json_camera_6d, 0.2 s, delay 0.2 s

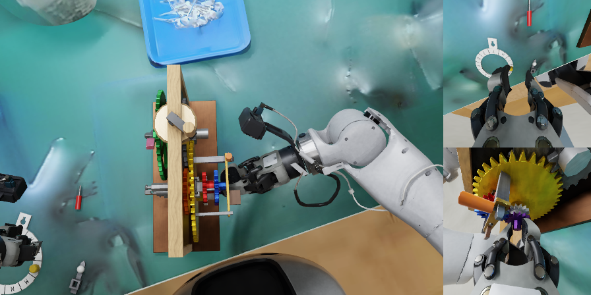R 7 73 819, -92 38 13, -3 -38 92, 18. L -345 173 808, 8 12 99, 99 14 -10, 28. Camera 946, 0 -18 -98
{"right": {"position": [0.007, 0.073, 0.819], "rotation": [-0.401, -0.841, -0.363, -0.029, -0.384, 0.923], "gripper": 0.018}, "left": {"position": [-0.345, 0.173, 0.808], "rotation": [0.150, -0.983, 0.110, 0.985, 0.140, -0.098], "gripper": 0.028}}

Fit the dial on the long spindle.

{"right": {"position": [0.008, 0.073, 0.819], "rotation": [-0.401, -0.841, -0.363, -0.029, -0.384, 0.923], "gripper": 0.014}, "left": {"position": [-0.360, 0.204, 0.833], "rotation": [0.243, -0.919, 0.311, 0.970, 0.235, -0.062], "gripper": 0.029}}
